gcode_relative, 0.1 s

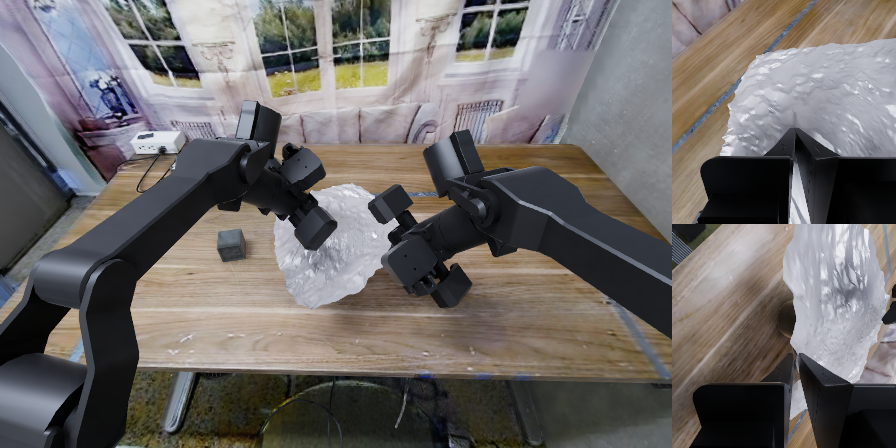R 426 -60 163, 34 42 -84, 61 58 54, 4. L 524 77 172, 46 -46 -76, -79 -61 -11, 0. Camera 111 25 572, 69 2 -73, 1 -100 -1

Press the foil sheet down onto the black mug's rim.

T1 G91 G1 X-0.2 Y0.8 Z-2.2 A0.0 B0.0 C0.0 S0.0
T2 G91 G1 X-0.2 Y-1.1 Z-3.2
